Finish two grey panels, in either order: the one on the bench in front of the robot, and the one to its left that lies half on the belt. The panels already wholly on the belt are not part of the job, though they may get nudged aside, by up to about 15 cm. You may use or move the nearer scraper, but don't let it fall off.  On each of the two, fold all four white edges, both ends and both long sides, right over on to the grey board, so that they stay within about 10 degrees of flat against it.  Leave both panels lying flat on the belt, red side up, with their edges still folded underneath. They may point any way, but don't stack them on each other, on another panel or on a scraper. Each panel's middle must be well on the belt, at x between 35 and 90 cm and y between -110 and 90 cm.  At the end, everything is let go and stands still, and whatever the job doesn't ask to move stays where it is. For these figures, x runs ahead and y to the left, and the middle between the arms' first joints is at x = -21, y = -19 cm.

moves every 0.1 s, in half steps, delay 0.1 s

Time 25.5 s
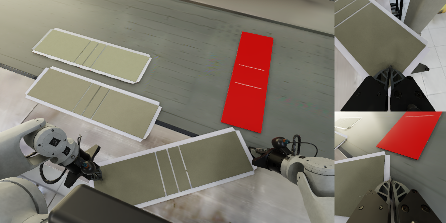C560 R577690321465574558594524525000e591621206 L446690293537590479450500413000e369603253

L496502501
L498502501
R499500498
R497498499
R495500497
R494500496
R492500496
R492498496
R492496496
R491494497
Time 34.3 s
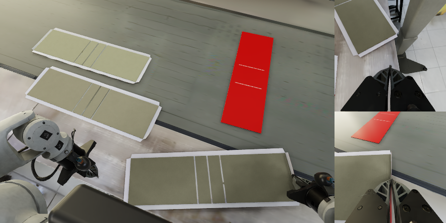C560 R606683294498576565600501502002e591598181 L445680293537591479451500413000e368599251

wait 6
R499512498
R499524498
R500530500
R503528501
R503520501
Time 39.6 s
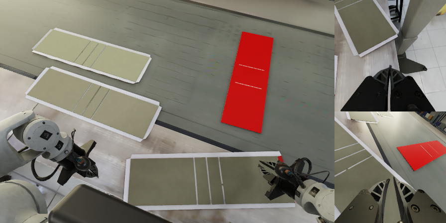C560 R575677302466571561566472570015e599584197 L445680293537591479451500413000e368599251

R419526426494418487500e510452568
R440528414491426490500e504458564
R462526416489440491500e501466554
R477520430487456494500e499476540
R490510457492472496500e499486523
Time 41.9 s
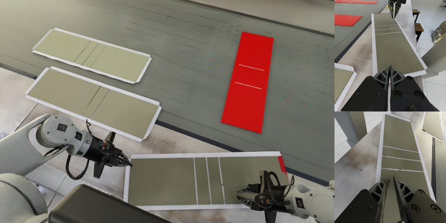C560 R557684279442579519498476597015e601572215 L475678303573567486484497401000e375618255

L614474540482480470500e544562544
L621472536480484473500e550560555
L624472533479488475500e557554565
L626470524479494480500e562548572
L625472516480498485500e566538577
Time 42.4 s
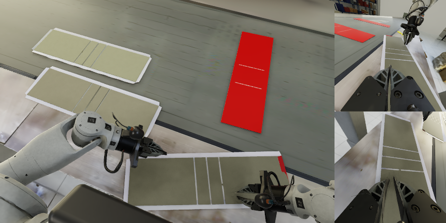C560 R557684279442579519498476597015e601572215 L504673311588545488498479402000e387632267

L625474507482500491500e567528583
L618480499484504497500e569516587
L609486492488508502500e572504590
L599496486490512508500e572492590
L588504486494512513500e571482588
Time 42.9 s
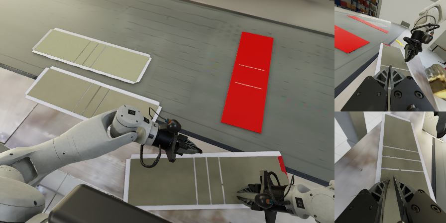C560 R557684279442579519498476597015e601572215 L533670310589540479495463407000e403636286

L573512491500512519500e568472585
L558518491505512522500e564462580
L544524500508510525500e560454573
L528530510511508528500e555450566
L517530520513506527500e550446557
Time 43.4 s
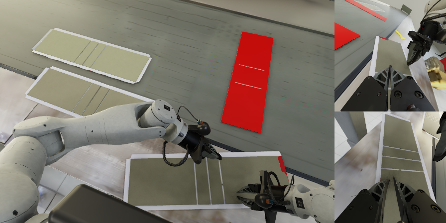C560 R557684279442579519498476597015e601572215 L548676307578556472495461408000e419629305

L507530527515506527500e546446550
L499528534516504524500e539448542
L494522538516502522500e533450536
L489520537513500521500e528456529
L490514535511500515500e522464522
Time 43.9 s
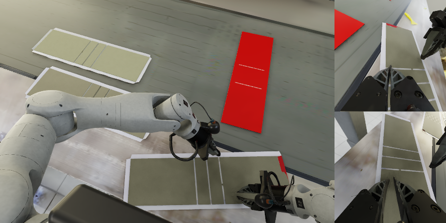C560 R557684279442579519498476597015e601572215 L548683313563574476499470405000e429617316

L492510528510500511500e515472514
L494506519507500508500e509482510
L499502509e503492503
L499500504
L499500503
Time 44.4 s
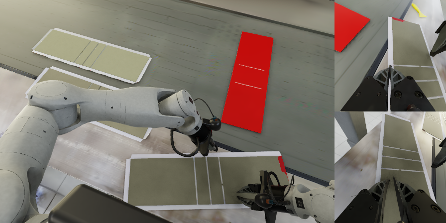C560 R557684279442579519498476597015e601572215 L546685317557580480501475403000e432612319

hold
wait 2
R500504500500500500485 L499506503
R501510502500500500485 L499510503
R499512503500502500495 L499514503
R498510501 L499514498
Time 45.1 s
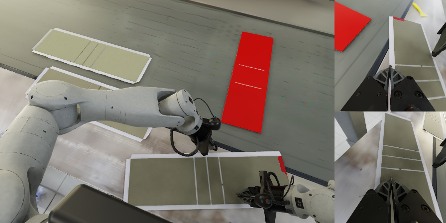C560 R557685279442579519498476597000e601572216 L546685318557580481502476403000e433612319

R500508500 L499512498
R501508502 L501510497
R501508502 L499510498e504490505
R499506503 L499510498e504488505
R499506503 L499508503
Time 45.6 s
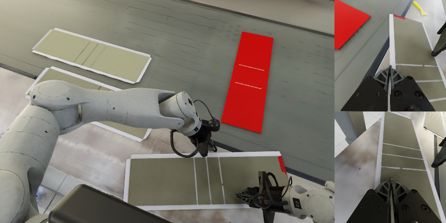C560 R557687279442579519499476597000e601573217 L546688318557580481502475403000e433612319

R499506503 L503506501
R500506500 L501506497
R500504500 L499506498
R499504503 L499508498
R499504503 L499510498
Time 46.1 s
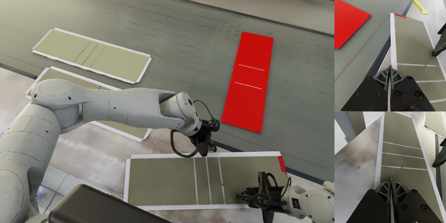C560 R557689279442579519499476597000e601574219 L546689318557580481502476403000e434612319

R499506503 L499508498
R499506503 L499508498
R498506501 L499508498
R500504500 L499510496
L499506498
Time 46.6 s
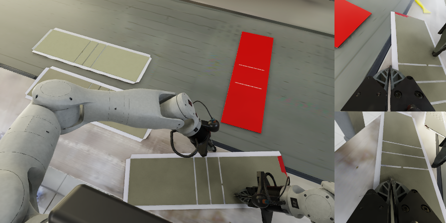C560 R557690280442579519499476597000e601574220 L546691319557580481502476403000e434612319

L499506498
L499506496
L499506496
L497506497
L497506497
L497504497
L497504497
L497504497
L497504499
L497504499
L497504499
L497504499
L498502494
L497500492
L497500492
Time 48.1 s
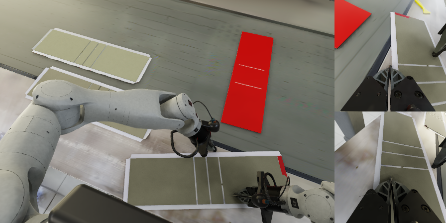C560 R557690280442579519499475597000e601574220 L547691318558580481501476403000e434612319

L497500492
L497500492
L497500492
L498496494
L497494492
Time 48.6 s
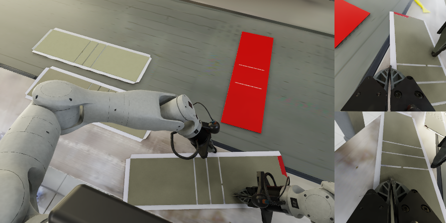C560 R557690280442579519499475597000e601574220 L547691317557580482501476403000e434612319

L499492492
L501488489
L503486489
L504486486
L503488484
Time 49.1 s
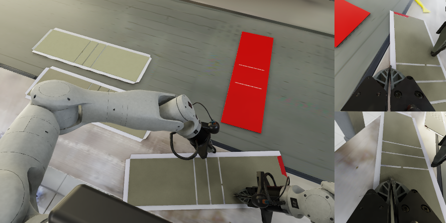C560 R557690280442579519499475597000e601574220 L546690317557580482502477403000e433612319

L504488482e499488504
L503490478e499488504
L504490488
R502496493 L504494488
R502492487 L504498486
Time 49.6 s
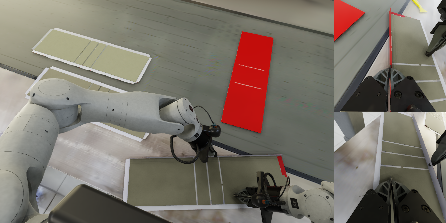C560 R557690280442579519499475597000e601574219 L546689313557580481502476403000e433611319

R499492477 L503500491
R496494476 L503498495
R498496473 L504498499
R498496475 L504498499
R496494476 L503498497
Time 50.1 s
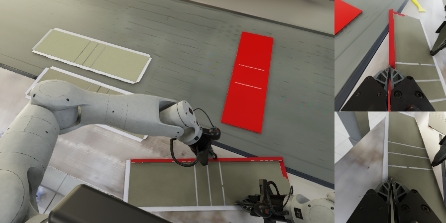C560 R558690273442580519499476597000e601575212 L546690311557580481502476403000e433612319

R496494476 L504498499
R496494476 L503498497
R498494486 L501498497
R496498495 L501500497e501492504
R496502495 L501504497e503492503
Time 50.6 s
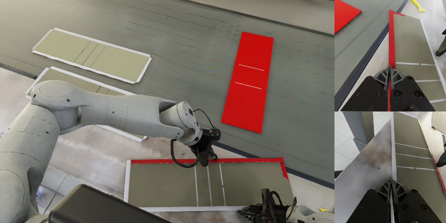C560 R558690267443580519499476597000e600576204 L546690311557580481502476403000e433612319

R494504496
R496502499
R496500508
R498498513
R498498513
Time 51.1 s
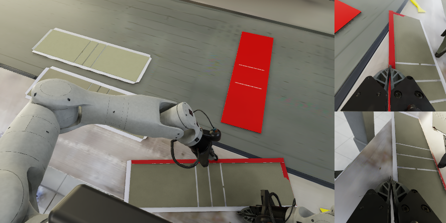C560 R557690267442579519498476597000e600577204 L547690310558579481501476403000e434611319

R499498511
R499498511
R502498512 L497502497
R502496512 L499502496
R502492512 L499502496
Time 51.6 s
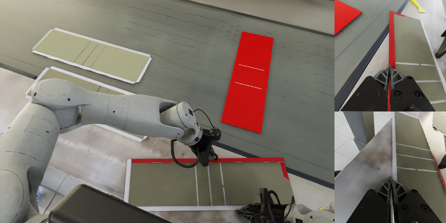C560 R557690267442579518498477597000e600577206 L547690311558580481502476403000e434611319

R502490514 L498502494
R501488515 L496502495
R501486516 L496502495
R500486519 L498502494
R501486521 L498502494
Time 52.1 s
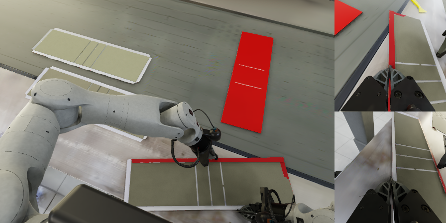C560 R557689268442580517498477597000e600576206 L547690311558580482502476403000e434611319

R499488521 L498502494
R498492520 L498502494
R497496522 L497502497
R499500521 L497502497
R499504517 L497502497
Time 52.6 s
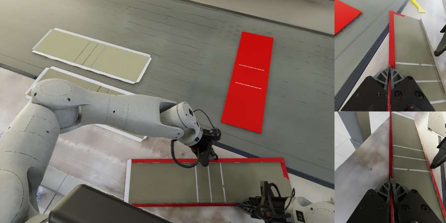C560 R557688273442579519499476597000e601575209 L547690311558579481502476403000e434611319

R499506515 L497502499
R497508511
R498506507 L497494499
R497504505 L497486499
R497502505 L499480503
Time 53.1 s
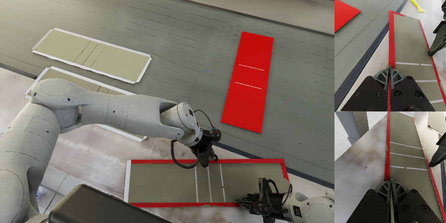C560 R557690275442580519499476597000e601575214 L547690310557580481501475403000e434611319

L504480507
L508476510
L508476510
L508474510
L508476510
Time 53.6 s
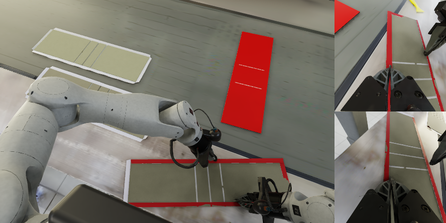C560 R557690276442579519499476597000e601575215 L545688309556580480501475403000e433610320

L508478510
L508478510e500482506
L507478508e500480506
L508482510
L507484508
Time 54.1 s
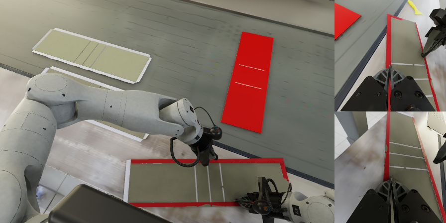C560 R557690276442579519499476597000e601575215 L546685309556580480501475403000e433608321

L507484508
L506484506
L505482509
L507482508
L508482510
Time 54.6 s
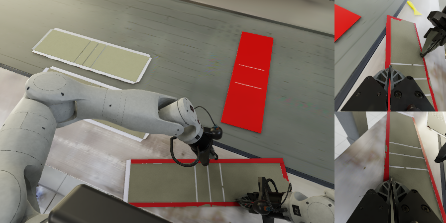C560 R557690276442579519499476597000e601575215 L545684309556580480501475403000e433607321

R500502500 L507482508
R500502500 L507482508e500482506
R502500499 L507482508e500482506
L506484511
L507484508
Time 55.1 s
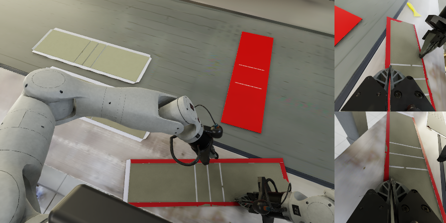C560 R557690276442579519499475597000e601575215 L546682309556580480501475403000e433605322

L506486506
L506488506
L507488508
L507488508
L507490508
L504492507
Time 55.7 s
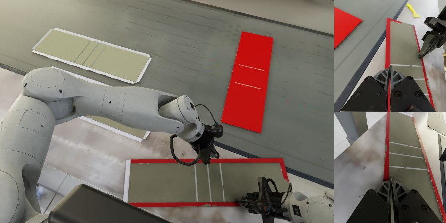C560 R557690276442579519499476597000e601575215 L546681309556580480501475403000e433604322

L503494503
L503496501
hold
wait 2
L499500503501500497500e498500501
L494500508506502498500e492494501
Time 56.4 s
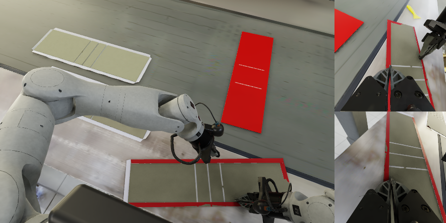C560 R557690276442579519499476597000e601575215 L547680310558580481501476403000e432604322

L484504516512506498500e488488502
L480504521518512496500e482480504
L471504526522514495500e476472504
L463500529525518494500e470466504
L454500528530522494500e465462503
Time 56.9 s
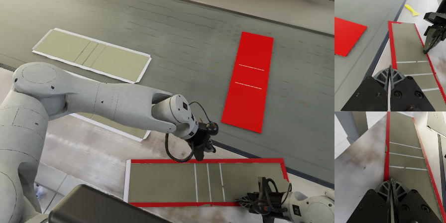C560 R557690276442579519499476597000e601575215 L543680315560579487492490401000e428600322

L447500524530526496500e462458500
L438500516528530497500e457456497
L430498512528534497500e454454494
L421500503529538499500e451452491
L413502491527542499500e449454485
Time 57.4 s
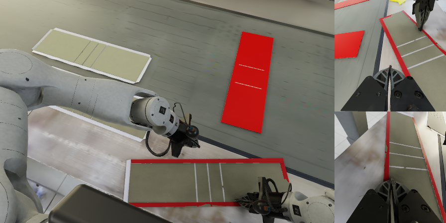C560 R557690276442579519499476597000e601575215 L529679318561579491465516408000e418590322

L406504478524544503500e448456481
L400508472520546504500e446460478
L395508463516548505500e448462475
L391510458515546508500e448466471
L392510453514546510500e450470468
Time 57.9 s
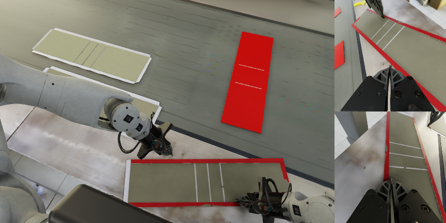C560 R557690276442579519499476597000e601575215 L504681310554582480430531436000e405580317

L393510451511544509500e451476468
L397510450509542510500e453480467
L403508450509540510500e457486466
L414506455507538508500e462490468
L422506461506534506500e467494471
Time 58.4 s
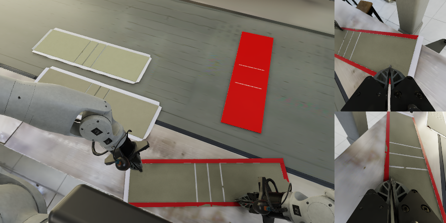C560 R557690276442579519499476597000e601575215 L479683296537588470408529472000e394575309

L432506468506530506500e470496474
L444506470504526507500e476500478
L456504476504520505500e482500483
L469504483503514503500e487500485
L482502491503508501500e491500492
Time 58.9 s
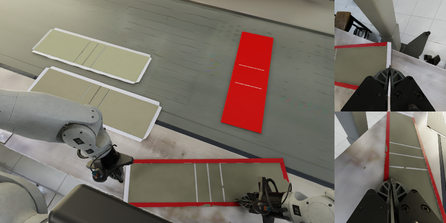C560 R557690276442579519499476597000e601575215 L464685288524591466403525497000e388574303

L492500496e497500497
L496500499
hold
hold
hold
